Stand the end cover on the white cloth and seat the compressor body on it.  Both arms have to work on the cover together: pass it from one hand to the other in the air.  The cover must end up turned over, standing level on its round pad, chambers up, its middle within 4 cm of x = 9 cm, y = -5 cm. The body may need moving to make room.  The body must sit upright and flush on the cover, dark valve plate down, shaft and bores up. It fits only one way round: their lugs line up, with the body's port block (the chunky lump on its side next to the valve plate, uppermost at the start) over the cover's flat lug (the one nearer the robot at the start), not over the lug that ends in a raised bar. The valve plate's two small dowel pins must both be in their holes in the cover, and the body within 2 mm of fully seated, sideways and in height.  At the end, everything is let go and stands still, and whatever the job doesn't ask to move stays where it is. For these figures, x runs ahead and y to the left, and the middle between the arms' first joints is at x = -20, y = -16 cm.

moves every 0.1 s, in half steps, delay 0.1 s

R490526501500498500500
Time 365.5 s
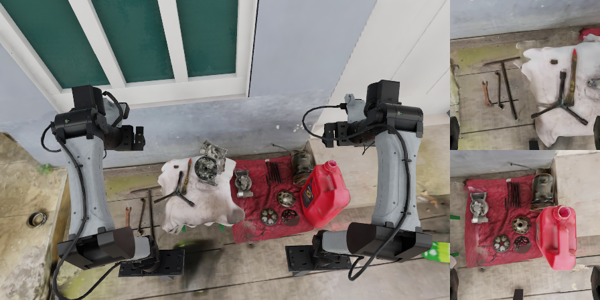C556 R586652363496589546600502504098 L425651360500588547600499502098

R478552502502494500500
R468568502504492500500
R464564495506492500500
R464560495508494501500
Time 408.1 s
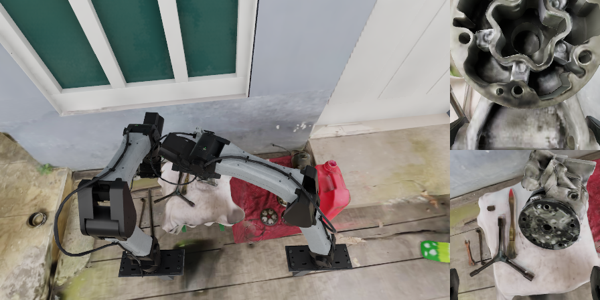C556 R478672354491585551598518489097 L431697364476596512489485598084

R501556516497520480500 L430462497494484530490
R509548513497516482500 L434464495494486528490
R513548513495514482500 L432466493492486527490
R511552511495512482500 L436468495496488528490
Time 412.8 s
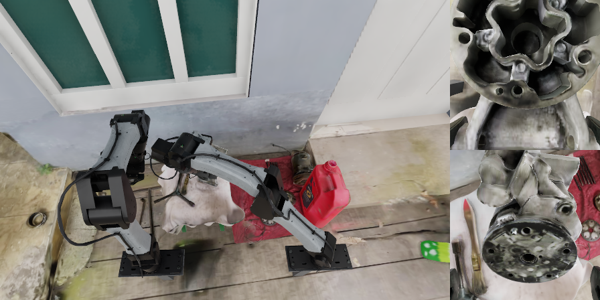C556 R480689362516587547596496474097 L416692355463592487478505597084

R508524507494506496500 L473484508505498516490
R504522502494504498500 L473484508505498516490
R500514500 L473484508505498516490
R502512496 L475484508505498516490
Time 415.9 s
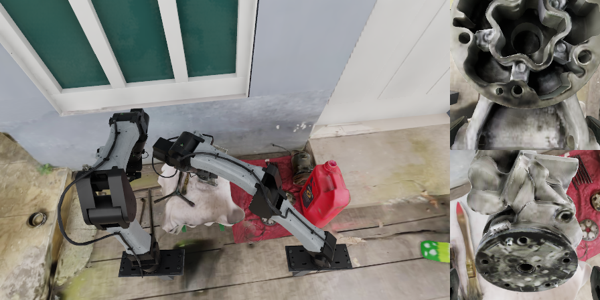C556 R481691364519587545596494472097 L413690356456589488477501597084

R506522502494502496500
R506528504494502496500
R504526504494502498500
R504528502494500498500
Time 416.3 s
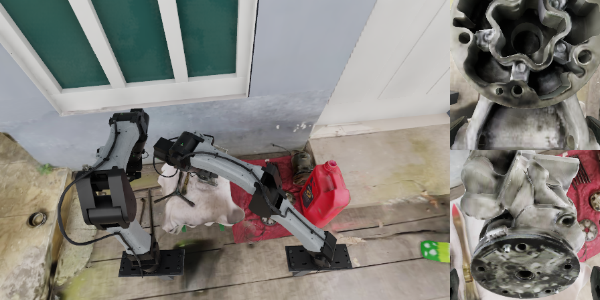C556 R482693365520587545595493471097 L413690356456589488477501597084

R506532502494500496500
R508528499494498496500
R506520500
R508514503
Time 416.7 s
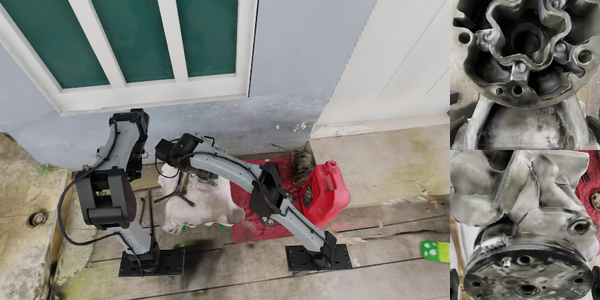C556 R482698366522587544595492470097 L413690356456589488477501597084

R506504500
R508502503
R506500502
R506494500
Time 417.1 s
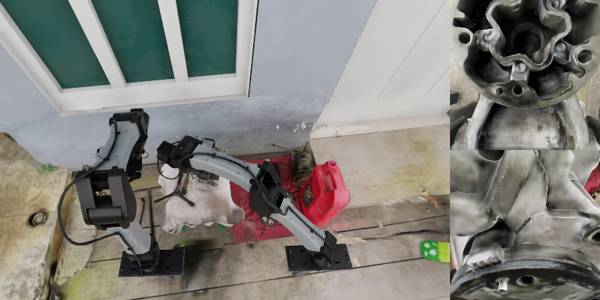C556 R483702367523587543595490470097 L413690356456589488477501597084

R506490502
R506488504
R506484504
R504484502500498506500
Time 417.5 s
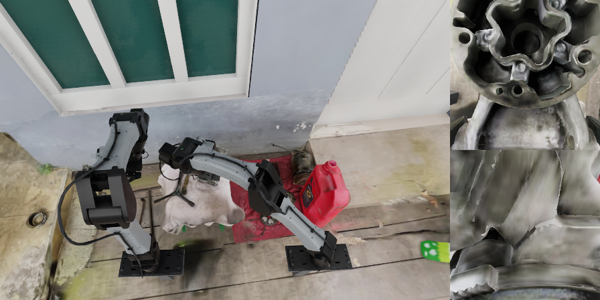C556 R484705368524587542595488470098 L413690356456589488477501597084

R504482502500498506500
R504480502500496506500
R504482502500496506500
R504484504500496506500
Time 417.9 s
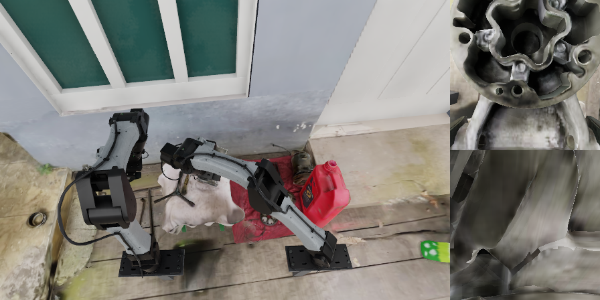C556 R484708369525587542594488469098 L413690356456589488477501597084

R504482502500496506500
R502478500500496506500
R500472498500496506500
R500468496500496506460
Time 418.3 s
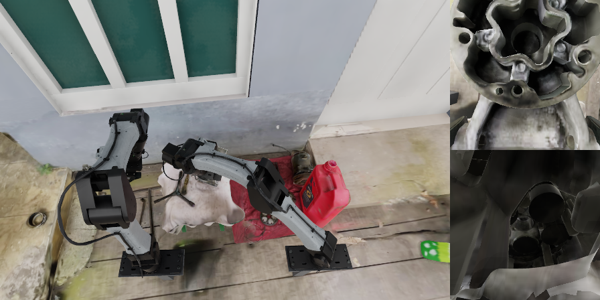C556 R485709370525587542594488469098 L413690356456589488477501597084

R498470496500496506460
R496470498501496508460
R496470498501496508460
R496470498501496508460
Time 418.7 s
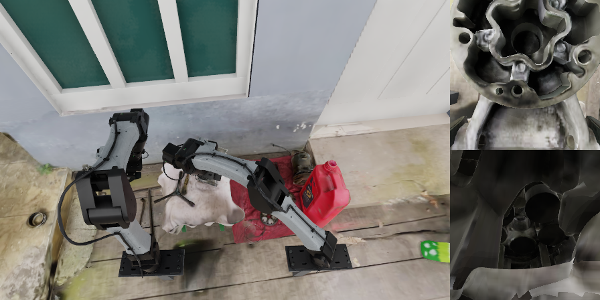C556 R486709370525587542594487469092 L413690356456589488477501597084

R496470498501496508490
R496470498501496508490
R496470498501496508490
R496470498502496506490
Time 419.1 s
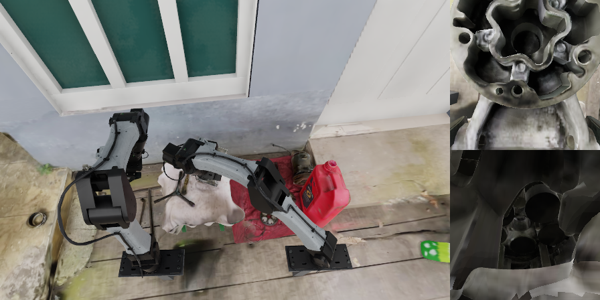C556 R486709370525587542594488469092 L413690356456589488477501597084

R494470498502496506490
R494470498501496508490
R494470498501496508490
R496470498502496506490
R496470498502496506490
R494470498501496508490
R494470498501496508490
R494470498502496506490
R496470498502496506490
R494470498501496508490
R494470498501496508490
R496470498502496506490
R494470498502496506490
R494470498501496508490
R494470498501496508490
R496470498502496506490
R496470498502496506490
R494470498501496508490
R494470498501496508490
R496470498502496506490
R496470498502496506490
R494458504503496510490
R491428515513494521490
R488382531526494534490
R488324549539492549490
R498262562556494562490
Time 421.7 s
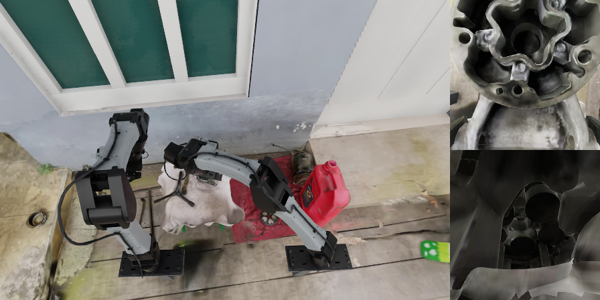C556 R485709370520588543595492471092 L413690356456589488477501597083

R500266556554496552490
R511274545552500536490
R522282534548502526490
R518292533548504524490
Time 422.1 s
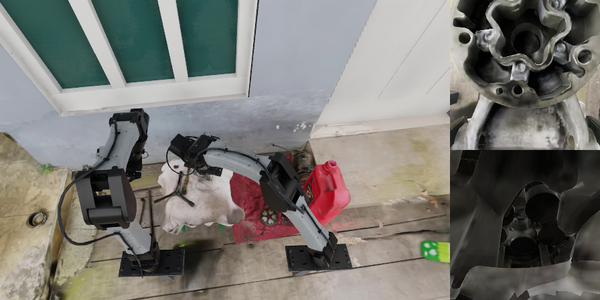C556 R483706374506589545596507473092 L413690356456589488477501597083

R516294533548504526490
R515292537550506526490
R515290537550506526490
R513288537550506526490
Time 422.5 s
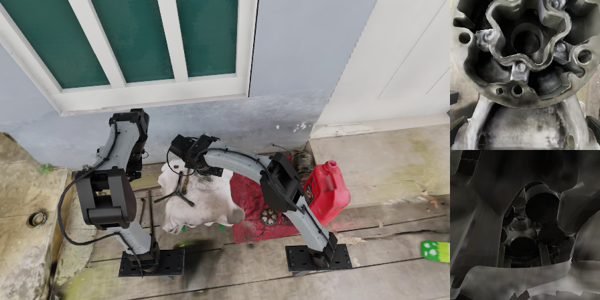C556 R483707373506590544596506474092 L413690356456589488477501597083

R513288539552506526490
R513288539552506526490
R513288539552506528490
R513288539552506528490
R513288539552506526490
R513286539552506528490
R511284539552506528490
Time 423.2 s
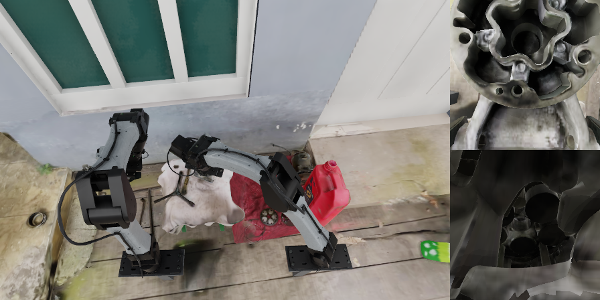C556 R483707373507590544596505474092 L413690356456589488477501597083

R511284539552506528490
R511284539552506528490
R511284539552506528490
R511284539552506528490
R513288539550506528490
R513300537548508526490
R527254546561510539490
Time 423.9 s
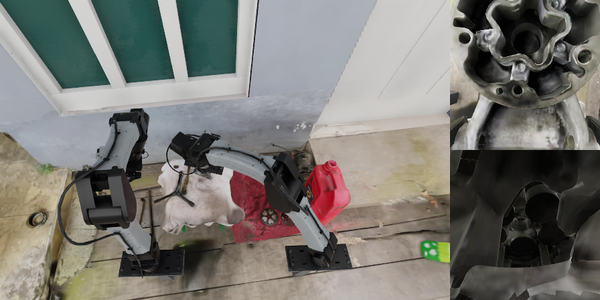C556 R483701374504588547596510475092 L413690356456589488477501597083

R525278544558510536490
R530302534550510530490
R560276530556512532490
R576262532561514539490
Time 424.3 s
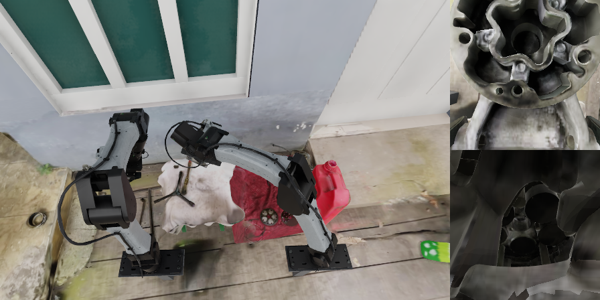C556 R481686378492581559594526477092 L413690356456589488477501597083

R570290527554514532490
R579282522556516532490
R569304515550516528490
R558340508540512523490
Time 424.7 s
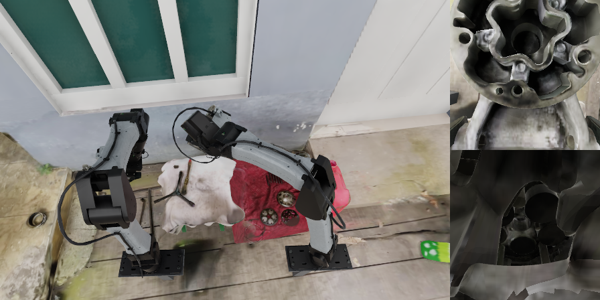C556 R485670381484570570589540480092 L413690356456589488477501597083

R548368503533512516490
R540388503529510514490
R536394503527510514490
R536394503527510514490
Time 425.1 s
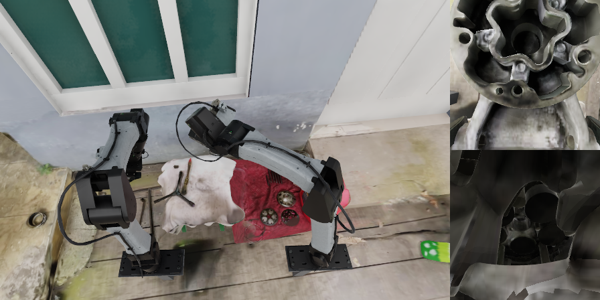C556 R488665382483566573589543481092 L413690356456589488477501597083

R534390502527510516490
R534388502527510516490
R534388502527510516490
R534388504527510516490
R536388505529510516490
R536388507529508516490
R537388511531506518490
R539384513533504518490
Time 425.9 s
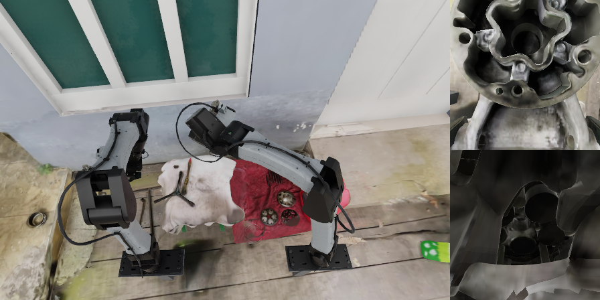C556 R487666382483566573589542482092 L413690356456589488477501597083

R545378515535502521490
R549370516539498521490
R551362518541496521490
R553356516545492521490
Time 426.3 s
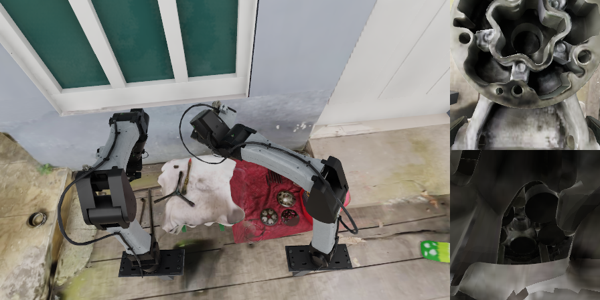C556 R489668385481563575589544486092 L413690356456589488477501597083

R555356514547490521490
R557356512549488520490
R558358508551486518490
R558356504555484516490
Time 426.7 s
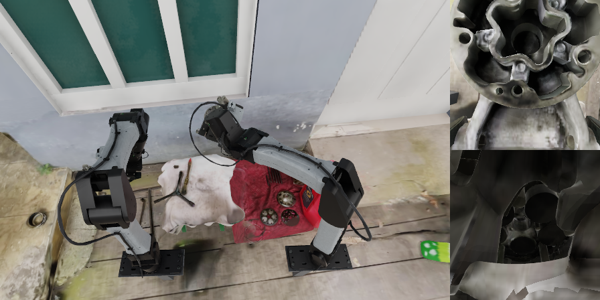C556 R494667389474554580588547497092 L413690356456589488477501597083

R558354496559482514490
R561350490563480513490
R563348483565478513490
R564344475569478511490
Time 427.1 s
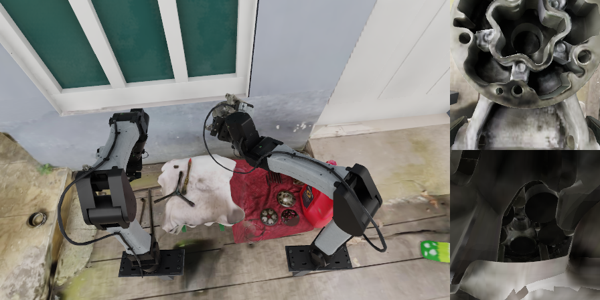C556 R502665392469540586589545511092 L413690356456589488477501597083

R565344467574478507490
R563344456576478505490
R562346444578478502490
R561350434580480500490
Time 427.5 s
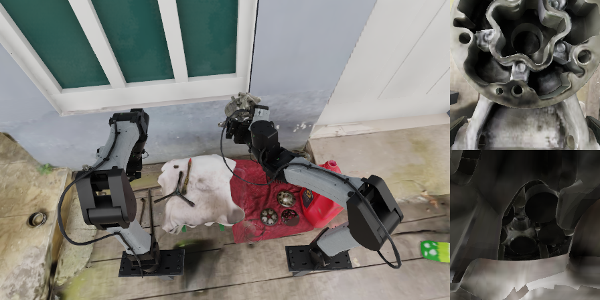C556 R514661392466521592589537525092 L413690356456589488477501597083

R560354426583480496490
R556360418585482494490
R555368410585482492490
R547376401583484488490
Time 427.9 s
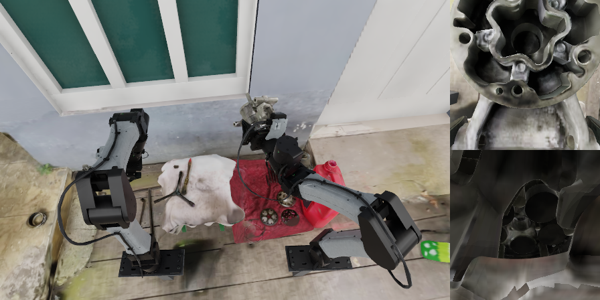C556 R527656386466497594591522534092 L413690356456589488477501597083

R542386395579484486490
R536394392577486484490
R530400390577486484490
R524408391573486483490
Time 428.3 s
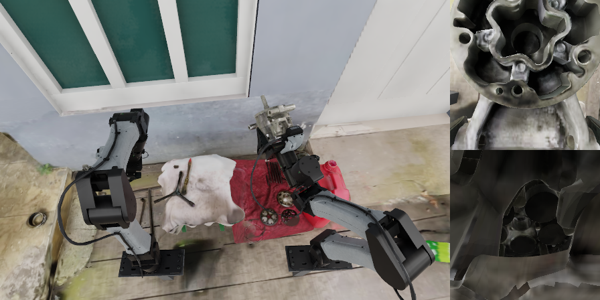C556 R538652377467476591594504535092 L413690356456589488477501597083

R520416395569488483490
R513426399563488485490
R507432406557488486490
R500438414551486486490
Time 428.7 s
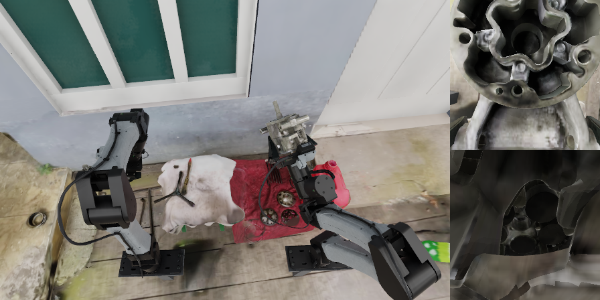C556 R545648367467460585594489531092 L413690356456589488477501597083

R496442423547486489490
R491442435541484493490
R486444447534482496490
R483446453530482498490
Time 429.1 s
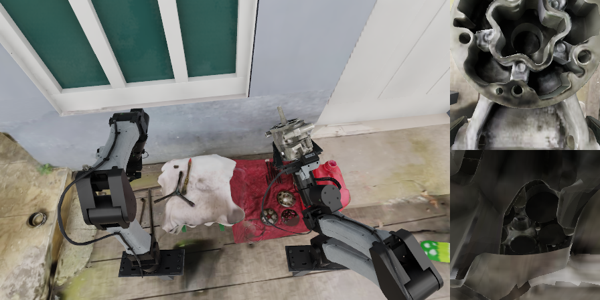C556 R547647362466453582594480528092 L413690356456589488477501597083

R483448455528482500490
R485448455528482500490
R485448455526480502490
R485448455526480502490
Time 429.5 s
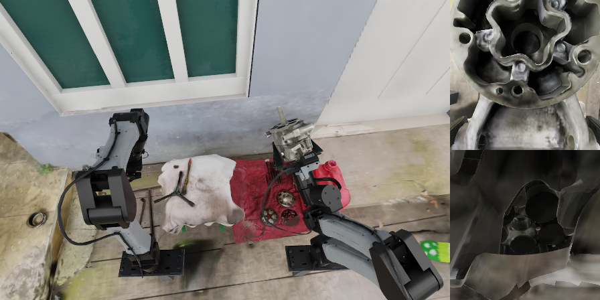C556 R547647362466453581594479527092 L413690356456589488477501597083

R485446455528480502490
R485448457526482502490
R485450457526482502490
R485448457526482502490
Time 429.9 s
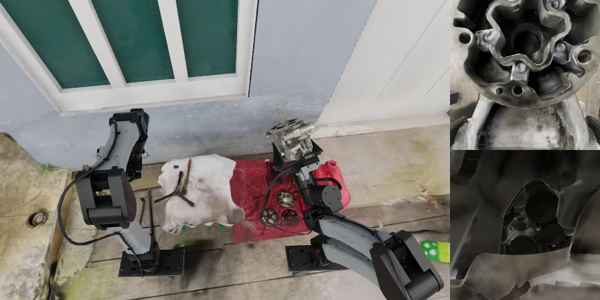C556 R546647362465453581594478528092 L413690356456589488477501597083

R485448457526482502490 L524504498500510500490
R485448457526482502490 L550508498500520500490
R485448457526482504490 L575512493500530500490
R485448457526482504490 L585516484500532500490
R487452461524482502490 L578510482502528500490
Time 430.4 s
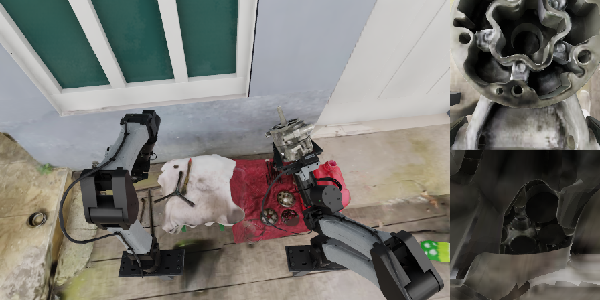C556 R547646361465452580594478528092 L421692357455589492489503599083

R487460465520482501490 L576508481502528500490
R484464467520482501490 L578510482502528498490
R486464469518484501490 L573512483502528498490
R488466469518486501490 L574512481502528498490
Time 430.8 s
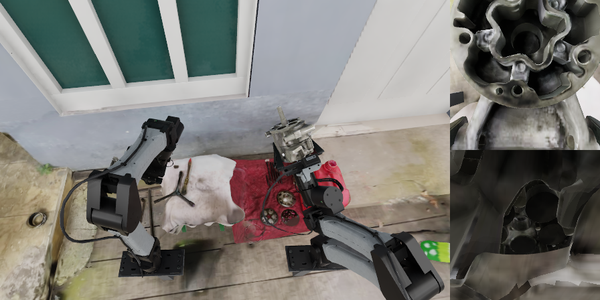C556 R546644360464450578593478528092 L435693356454589501508503600083

R488468471516486501490 L576512479502528498490
R488468473516486501490 L574512481502526498490
R488468473516486501490 L574514481502528498490
R488468473516486501490 L576516481500528500490
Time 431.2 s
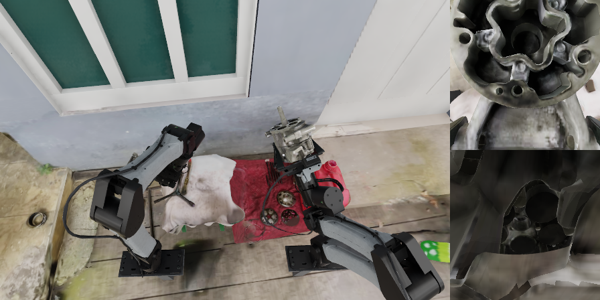C556 R546644360464449578593477528092 L448695355455589510526502597083

R488468473516486501490 L572518481498528500490
R488468471516486501490 L571522483498528502490
R488468471516486501490 L575526485496528502490
R488470473516486501490 L573524487496528502490
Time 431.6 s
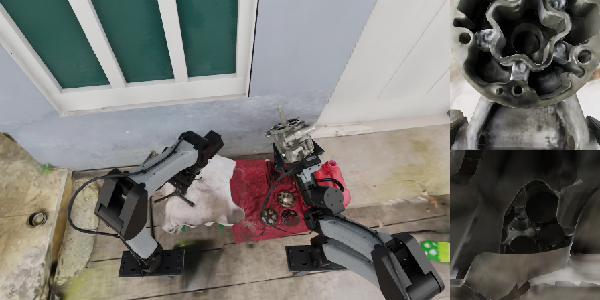C556 R546644359463449578593477529092 L461696354458589519542501591083

R490472477514488501490 L577520492498530502490
R489476479512488501490 L583514496500532500490
R491480483510490501490 L582510498500532498490
R491480483510490501490 L580512498500532498490
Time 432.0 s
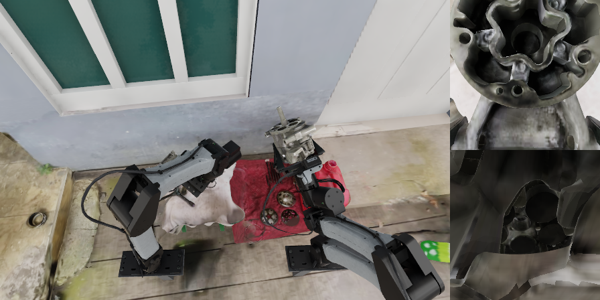C556 R546643358462447576593477530092 L474700352461589524557503582083

R491480483510490503490 L576516498500532500490
R491480483510490503490 L568516497498530500490
R491480483510490503490 L548526497498522502490
R491480485510490501490 L532530500500516502490
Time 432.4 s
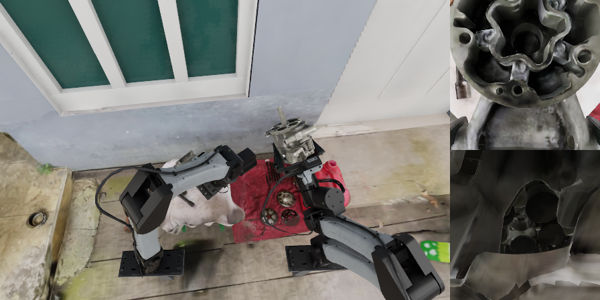C556 R546642358462447576593477530092 L485703351466589530569502572083

R491482485508490501490 L522534500500510500490
R491486487506492500490 L512532495498510502490
R493488489506492500490 L501532492496508506490
R495486490506494502490 L491534487495506508490
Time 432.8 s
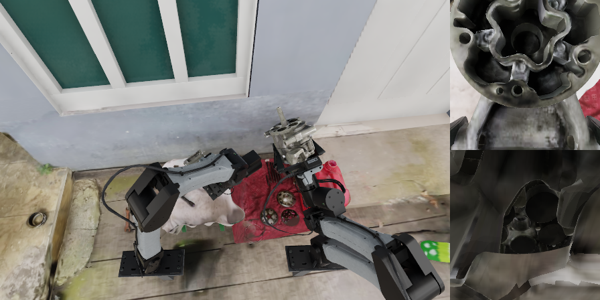C556 R545642357461446574592476531092 L491706353470589533572499569083

R495488492504494502490 L489536487495504508490
R495488492504494502490 L489536487495504508490
R495488490506492502490 L491534487496504506490
R495488490506492500490 L489532487496504506490
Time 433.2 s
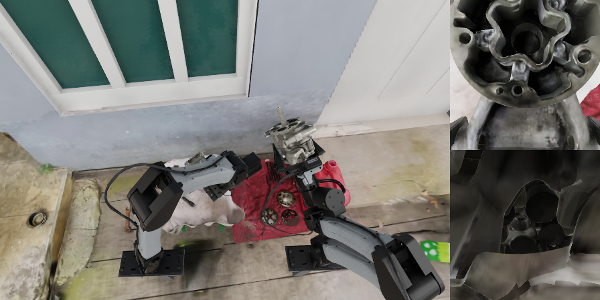C556 R545642357461446574592476531092 L491709353469589533572499569083

R493488491506492500490 L489526487496504506490
R495488492504494502490 L489522487495504508490
R495488492504494502490 L489518487495504508490
R495488492504494502490 L489516487496504506490
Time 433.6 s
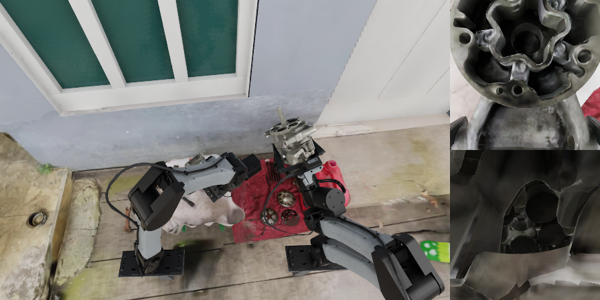C556 R545641357461445574592476531092 L491711353469589533573500569083

R495488492504494502490 L491516487496504506490
R495488492504494502490 L491514487496502506490
R495488492504494502490 L491514487496502506490
R495488492504494502490 L491514487496502506490
R495488492504494502490 L493514489498502504490
R495488492504494502490 L493514489
R496488494504496502490 L491514487496502506490
R498490494 L491514487496502506490
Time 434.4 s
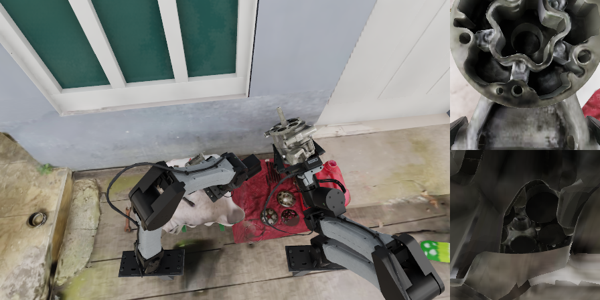C556 R545641357461445574592476531092 L491711353469589533573500569083

R498490496 L491514487498502506490
R498490496 L493514489498502504490
R498490496 L491514489498502506490
R498490496 L489514489496502506490
R498490496 L491514489498502506490
R498490496 L491514489498502506490
R498490496 L489514489498502506490
R498492496 L491512489498502506490
R498492496 L491514489496502506490
R498492498 L491514489498502506490
R500492498 L491512489
R500492498 L491512489
R500494498 L491512489498502504490
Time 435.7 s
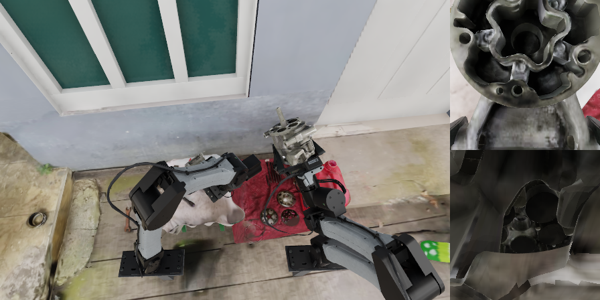C556 R545641357460445573592476532092 L491712353469589533573500569083

R500494498 L491512489498502506490
R500494498 L491512489498502506490
R500494500 L489520487496502504490
R500494500 L489530485496504504490
R500494500 L487538483496504506490
R500494500 L483542481493504508490
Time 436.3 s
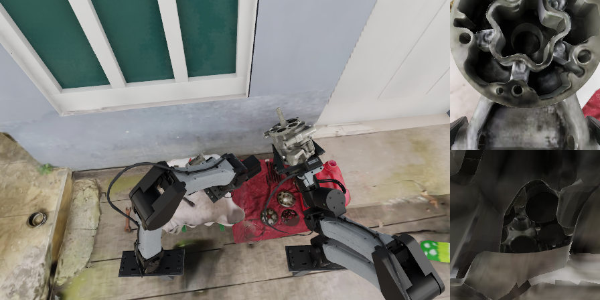C556 R545641356459444573591476533092 L491713353470589533573499569083

R500494500 L486542477490504505490
R500494500 L488540473488504505490
R500494500 L490538469484504503490
R500494500 L492538465482502501490
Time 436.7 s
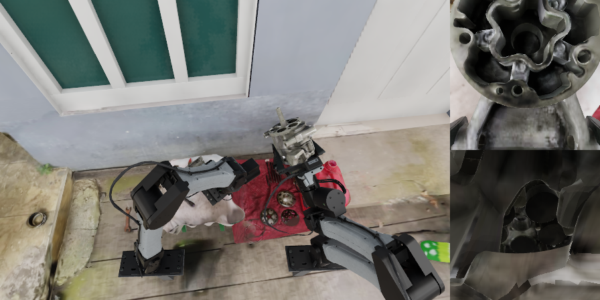C556 R545641356459444573591476533092 L490716352469590532573501568083

R500494500 L492536467484502501490
R500494500 L492536467484502501490
R500494500 L492536467484502501516
R500494500 L492536467484502503516
R500494500 L492536467484502501514
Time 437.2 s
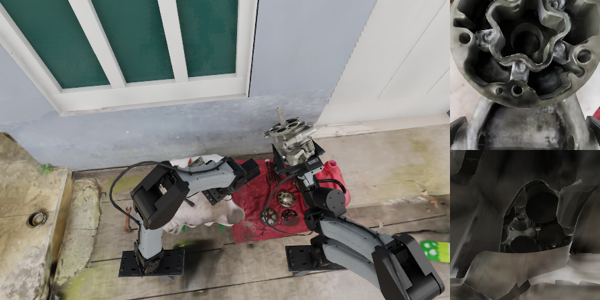C556 R545641356459444573591476533092 L490717352469590532573501568091

R500494500 L496530472484502501500
R502494500 L498526474484502499500
R502494500 L500524474486502499500
R502494500 L511524463486508499500
R502494500 L522524451486514499500
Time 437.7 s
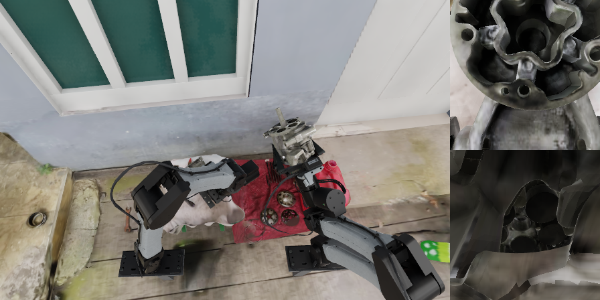C556 R544641356459444572591476533092 L489718351468590531573503568098

R502494500 L528512448486516501500
R502494500 L524496450486514501500
R502494500 L517466459488512497500
R500496500 L516438469490510493500
